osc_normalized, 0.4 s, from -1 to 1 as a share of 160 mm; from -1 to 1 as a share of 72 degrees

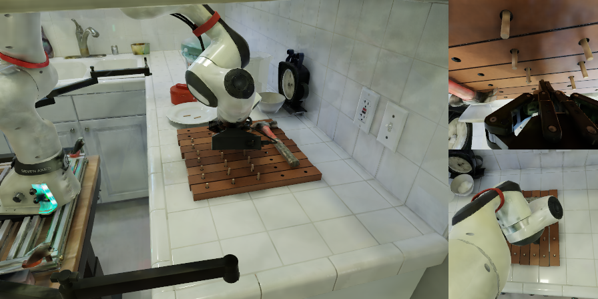R 546 31 46, 9 68 -73, -99 16 2, 4. Camera 344 -796 500, 19 83 -52, 97 -23 0

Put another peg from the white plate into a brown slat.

[0.000, -0.002, 0.002, 0.001, 0.001, 0.004, 1.00]
